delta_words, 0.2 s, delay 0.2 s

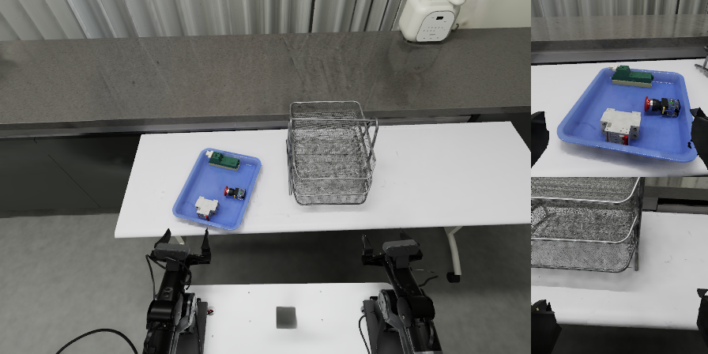R 319 813 343, -6 29 95, 100 -4 8, 100. L -236 783 341, 6 18 98, 100 4 -7, 100. Camera 956, -2 83 56, 100 2 0

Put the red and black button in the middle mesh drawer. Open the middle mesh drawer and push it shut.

R right 23 up 18 away 17 tipaway 1 cw 8 tipleft 5 close 11 L right 3 up 15 away 8 tipnear 8 cw 3 tipleft 9 close 6
